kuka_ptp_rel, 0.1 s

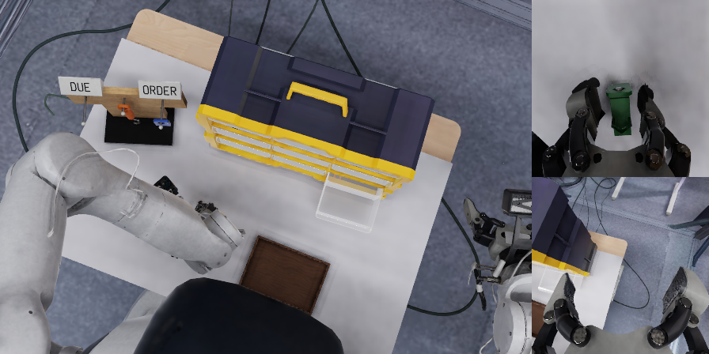R joints -96 -46 102 -118 -42 -4 49, 459 -337 321, 80 23 -56, 28 -96 0, 120. L joints 24 -71 35 -88 -124 17 67, 262 186 24, 17 34 -92, 90 -45 0, 48. Camera 204 -8 1376, 14 5 -99, 36 -93 0

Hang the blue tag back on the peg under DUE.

L: PTP_REL {A1 -0.19, A2 0.13, A3 -0.08, A4 -0.32, A5 -0.08, A6 0.02, A7 0.12}
L: GRIP(48.2)
